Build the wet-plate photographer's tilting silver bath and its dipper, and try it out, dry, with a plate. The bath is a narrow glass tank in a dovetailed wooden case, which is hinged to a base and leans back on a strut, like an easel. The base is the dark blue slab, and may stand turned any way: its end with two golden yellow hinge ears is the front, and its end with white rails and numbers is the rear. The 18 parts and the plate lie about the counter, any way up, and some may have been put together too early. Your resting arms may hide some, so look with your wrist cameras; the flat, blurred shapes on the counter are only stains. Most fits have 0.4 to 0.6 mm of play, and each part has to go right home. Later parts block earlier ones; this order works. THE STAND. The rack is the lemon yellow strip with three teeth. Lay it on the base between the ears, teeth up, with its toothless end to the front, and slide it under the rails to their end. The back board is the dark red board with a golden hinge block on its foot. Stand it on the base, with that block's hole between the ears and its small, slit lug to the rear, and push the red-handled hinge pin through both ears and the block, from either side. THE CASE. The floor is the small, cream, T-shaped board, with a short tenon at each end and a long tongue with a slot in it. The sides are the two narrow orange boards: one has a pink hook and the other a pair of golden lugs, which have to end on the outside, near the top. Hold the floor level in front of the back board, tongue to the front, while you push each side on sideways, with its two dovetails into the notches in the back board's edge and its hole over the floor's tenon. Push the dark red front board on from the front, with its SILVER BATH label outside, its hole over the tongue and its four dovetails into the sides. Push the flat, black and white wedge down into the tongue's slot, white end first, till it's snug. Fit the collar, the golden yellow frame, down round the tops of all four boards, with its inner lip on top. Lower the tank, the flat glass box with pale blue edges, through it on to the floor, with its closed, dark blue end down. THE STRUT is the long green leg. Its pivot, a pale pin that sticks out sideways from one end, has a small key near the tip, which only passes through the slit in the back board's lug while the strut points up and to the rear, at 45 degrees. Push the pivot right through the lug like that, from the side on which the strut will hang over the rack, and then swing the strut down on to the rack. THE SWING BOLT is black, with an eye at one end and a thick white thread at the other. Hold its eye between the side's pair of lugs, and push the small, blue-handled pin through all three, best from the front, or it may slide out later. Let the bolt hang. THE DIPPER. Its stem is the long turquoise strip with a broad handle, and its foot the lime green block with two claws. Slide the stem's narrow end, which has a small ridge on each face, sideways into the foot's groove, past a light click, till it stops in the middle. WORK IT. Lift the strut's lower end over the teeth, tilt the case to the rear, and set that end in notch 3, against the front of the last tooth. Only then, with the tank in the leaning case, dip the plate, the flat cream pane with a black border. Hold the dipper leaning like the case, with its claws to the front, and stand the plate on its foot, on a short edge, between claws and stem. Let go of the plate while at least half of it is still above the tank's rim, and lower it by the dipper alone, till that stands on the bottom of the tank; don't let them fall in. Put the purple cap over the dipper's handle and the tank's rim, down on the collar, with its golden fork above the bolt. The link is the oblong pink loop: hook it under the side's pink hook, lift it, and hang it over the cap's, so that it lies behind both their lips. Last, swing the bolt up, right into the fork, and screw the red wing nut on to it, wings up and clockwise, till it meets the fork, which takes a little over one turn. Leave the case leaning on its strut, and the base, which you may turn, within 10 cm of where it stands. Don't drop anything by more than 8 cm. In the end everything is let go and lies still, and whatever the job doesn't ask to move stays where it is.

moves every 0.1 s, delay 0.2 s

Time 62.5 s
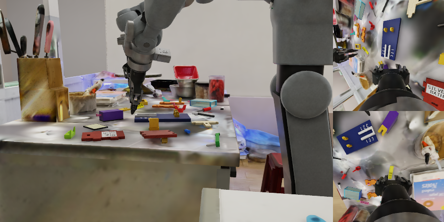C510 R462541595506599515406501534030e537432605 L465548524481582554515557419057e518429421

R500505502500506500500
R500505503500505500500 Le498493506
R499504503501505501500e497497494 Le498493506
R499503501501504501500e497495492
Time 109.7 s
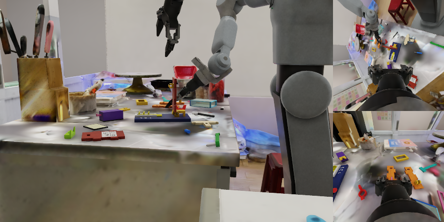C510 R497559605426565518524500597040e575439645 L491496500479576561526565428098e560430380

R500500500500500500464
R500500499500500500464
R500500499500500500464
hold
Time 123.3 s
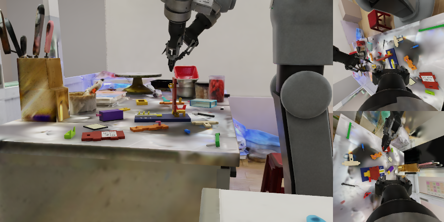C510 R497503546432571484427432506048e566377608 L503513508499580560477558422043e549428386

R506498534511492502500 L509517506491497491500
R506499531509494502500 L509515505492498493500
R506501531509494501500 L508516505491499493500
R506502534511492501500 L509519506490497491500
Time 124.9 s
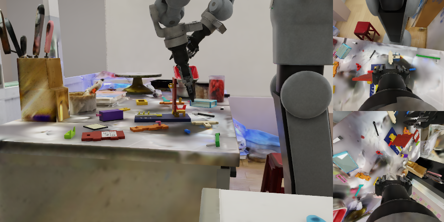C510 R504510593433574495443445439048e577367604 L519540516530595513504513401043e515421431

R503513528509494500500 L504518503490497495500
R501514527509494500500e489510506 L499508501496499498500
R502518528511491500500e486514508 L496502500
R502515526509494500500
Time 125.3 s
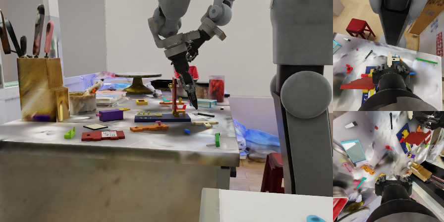C510 R504515603434575497452454425048e572370605 L521546517535594502507500400043e511424442

R502518523508494499500
R500521525511491499500
R501518522509493499500
R500520520509493499500e487518509
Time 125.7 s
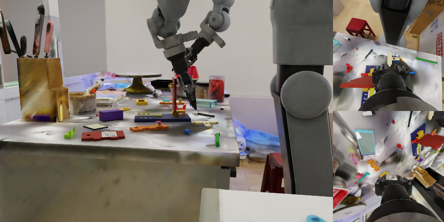C510 R505523614434576501462468413048e565377607 L520546517535594503507500400043e511424442

R499524522511490500500e484524512
R500520518508493500500
R501522516508494499500
R498523515509492499500
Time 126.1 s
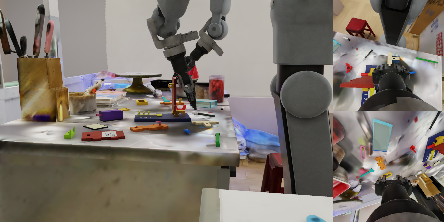C510 R505531621435576502471478407048e558384608 L520546517535594503507500400043e511424442

R500524514509493499500e488523508
R499513509505496499500e500512513
R499511504502498500500
R496510505504497500500
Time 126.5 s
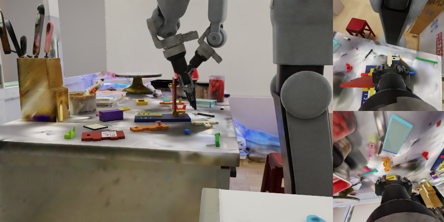C510 R506539626436577505480489403048e552392608 L520546517535594503507500400043e511424442

R499513504504496499500
R497510503504496500500e502509511
R499508504503498500500e507507517
R498506503501499501500
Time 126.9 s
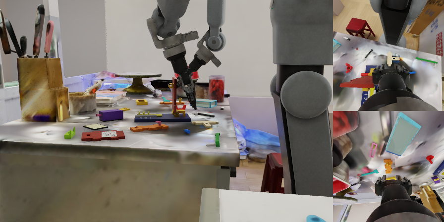C510 R505543628436577506486496401048e551396610 L520546517535594503507500400043e511424442

R499505501
R500505502501499500500
R499504502502499500500e508503513
R498504502502499500500e511503517
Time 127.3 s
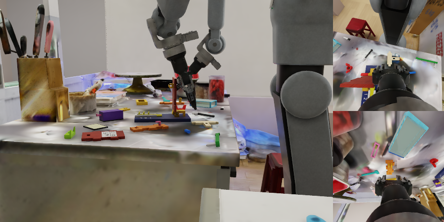C510 R504545628436576506487497401048e552398614 L520546517535594503507500400043e511424442

R497502501
R497500500
hold
hold
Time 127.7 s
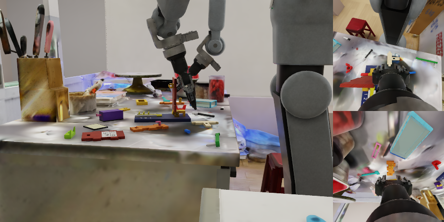C510 R504547629436576507488499401048e553400617 L520546517535594503507500400043e511425442

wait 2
R495508499500499500500 L503510500
R491516499 L505518500
R493513500e505513514 L505515499
R493511500e510511519 L502511500
R492510501 L501512501
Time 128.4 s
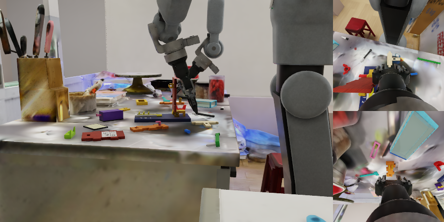C510 R502551629436577506490500400048e553404619 L522551516535594503507500400043e511427443

R492511500 L503513500
R496507501e508508513 L502507500e499496507
R497505501e513507517 L501505500e499494507
R495504501 L500505500
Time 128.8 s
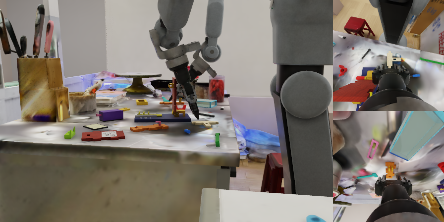C510 R500555629436577506490500400048e555408624 L523556517535594503508500400043e510429445

R494504500 L501506499
R496505501e510507512 L501505500
R498503501e514506516 L501504500
R497502501 L501504500e499495506
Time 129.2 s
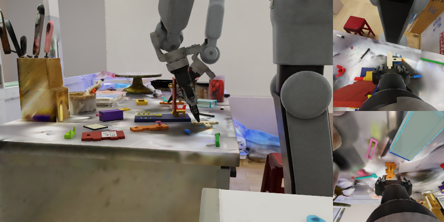C510 R498557629436577506490500400048e558410628 L523557517535594503507500400043e510428447

R496503500 L501505500e499495507
R497504500e509507511 L500503500
R498503500500500500460e510505511 L500501500500500500460
R499501501499501500460 L500501500500500500460
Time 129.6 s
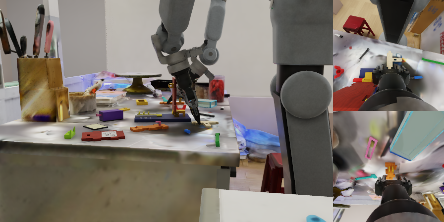C510 R497558629436577506490500400048e561412631 L524559517535594503507500400043e510428448

R500500500500500500463 L500500500500500500469
R500500500500500500464 L500500500500500500473
R501500499500500500464 L500500500500500500473
R501500499500500500464 L500500500500500500473
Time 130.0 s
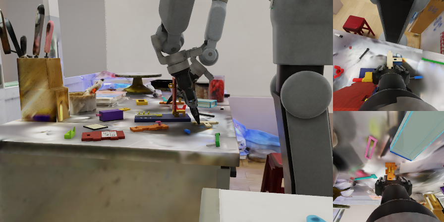C510 R497558629436576506489499401036e563413633 L524559517535594503507500400027e510427448

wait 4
R500493500 L500492500
R500485500 L500485500
R498472500e523478509 L500472501
R498464500e531473511 L500463502500499501490
R497470496494503501490 L496461501500495502490
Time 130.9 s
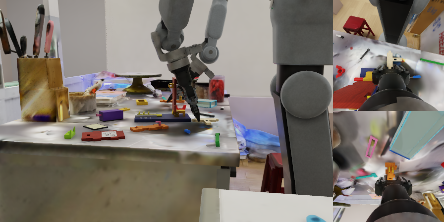C510 R498552629437577507490500401036e568408635 L524552516535594502508500400027e511423446

R497480492490505501490 L494463499499491502490
R499486493489506500490 L492464497498490502490
R498485490489506500490 L490464497499491502490
R496484488489506501490 L488465496499491503490
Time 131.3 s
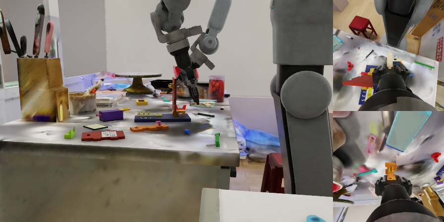C510 R498545627437578502484489402036e577403638 L522538516533594504519498402027e514415441

R497484486488505501490 L488466496499490503490
R497484486488505500490 L487466496499490502490
R496484486489506500490 L484467494499490502490
R496484485489506500490 L483468494499490502490
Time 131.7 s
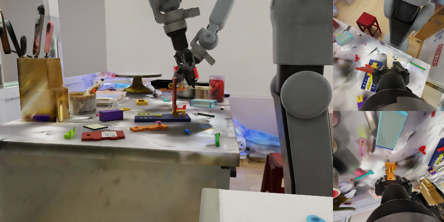C510 R498540622438578494475473407036e585402642 L517525513529595507532497405027e518407435

R498484483489506500490 L481468494499489502490
R497484483489505500490 L479469494499489503490
R497484481489505499490 L478469493499489503490
R496484482489506499490 L478470493499488502490
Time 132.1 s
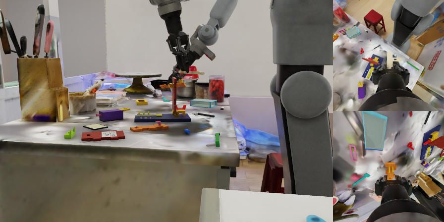C510 R498535616438577488467460415036e591402644 L509512510525596509547496412027e522401429

R497483480489506499490e517504507 L477471493500487502490
R498484481489505498490e516505507 L477472494500488502490e512483496
R497482476487506498490 L476473494500486502490e512481499
R496480474487507498490 L473474493499484503490
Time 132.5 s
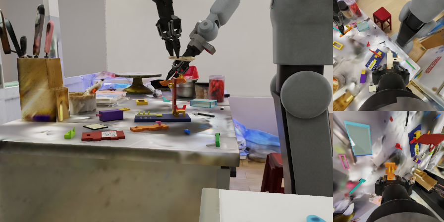C510 R498530609439577480458448425036e596402646 L501501508521597512561497421027e526396426

R498485480491504499490 L481483495499489502490
R497485478490505498490 L483486499500488502490
R498482472486508495490 L481487500500483502490
R497478466484507496490 L481491505500482502490e504490505
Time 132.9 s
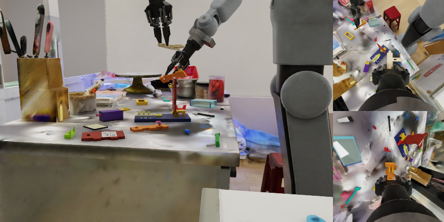C510 R497524598441576473447438442036e601404647 L492493506515598515578498437027e529391426

R497478467485507496490e507507504 L487498508500482502490e502491507
R498487480491504497490 L494501505500490501490
R498487478491504497490 L501504507500495500490
R500485472487507494490 L503507513500494500490
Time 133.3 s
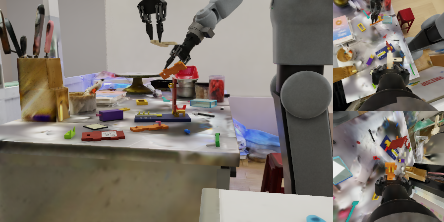C510 R497517588442574465441432456036e602405648 L487491508510598518588500453027e530389427

R499487479491503497490 L504505510500496500490
R499488479492503497490 L506503510e500493509
R499486473488507494490 L507504514e500492513
R499489479492504496490 L506503509
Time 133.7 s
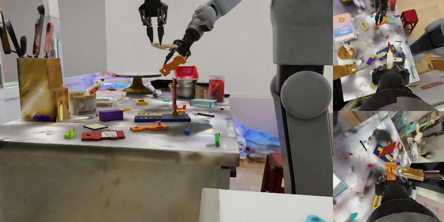C510 R497512578444572458431432475036e601406648 L488494513508598519591500458027e529388430

R500489479492503496490 L503501502
R500486472487506493490e495505501
R499483467486506492490
R499484467486506491490 Le504492506
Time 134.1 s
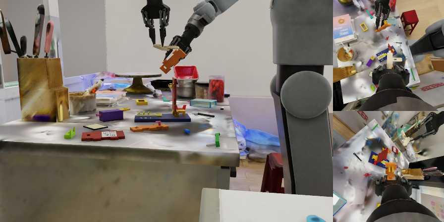C510 R497508569447569452425435489036e599406648 L489494515508598519591500458027e529387432

R499485469486506491490 Le504490507
R498485470487506491490
R498486472487506491490
R498486473487506491490e489506499
